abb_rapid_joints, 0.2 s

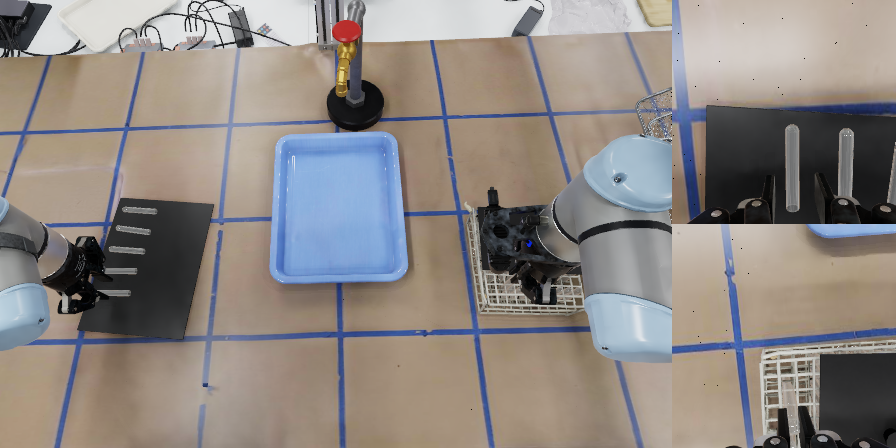R joints 83 -103 130 -118 -90 -93, 371 -283 155, 0 0 -100, 100 -6 0, 10. L joints -63 -94 -135 -41 90 -61, 403 433 46, 0 -1 -100, 100 -3 0, 31. Camera 176 -17 806, 41 2 -91, -2 -100 -3
T_ROB_R: MoveAbsJ [83.3,-103.0,129.8,-117.8,-89.7,-93.5], vmax, fine, tool0;
T_ROB_R: g_MoveTo 10.4;
T_ROB_L: MoveAbsJ [-62.6,-93.5,-135.1,-41.3,89.9,-60.7], vmax, fine, tool0;
T_ROB_L: g_MoveTo 30.7;

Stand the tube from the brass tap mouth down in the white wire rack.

T_ROB_R: MoveAbsJ [83.4,-102.1,130.6,-119.5,-89.7,-93.4], vmax, fine, tool0;
T_ROB_R: g_MoveTo 0.0;
T_ROB_L: MoveAbsJ [-62.5,-96.7,-136.4,-36.8,89.9,-60.6], vmax, fine, tool0;
T_ROB_L: g_MoveTo 30.3;
